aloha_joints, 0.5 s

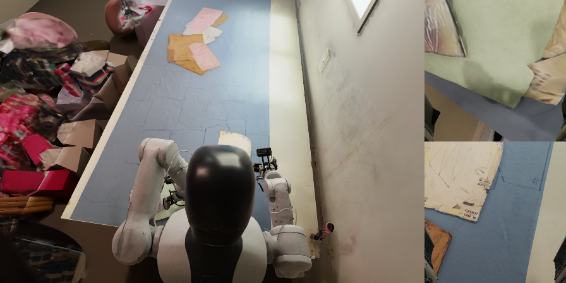R joints -89 -74 90 -127 -75 1 63, 462 -240 173, 83 12 -55, 17 -99 3, 120. L joints -31 -97 73 -107 -130 34 3, 260 214 26, -16 34 -93, 41 -83 -38, 120. Camera -111 -5 1241, 54 3 -84, 4 -100 0
[-0.537, -1.689, 1.272, -1.866, -2.262, 0.588, 0.061, 1.00, -1.547, -1.285, 1.567, -2.225, -1.309, 0.014, 1.093, 1.00]

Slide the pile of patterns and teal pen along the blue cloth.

[-0.537, -1.650, 1.278, -1.958, -2.200, 0.565, 0.119, 1.00, -1.547, -1.285, 1.567, -2.225, -1.309, 0.014, 1.093, 1.00]
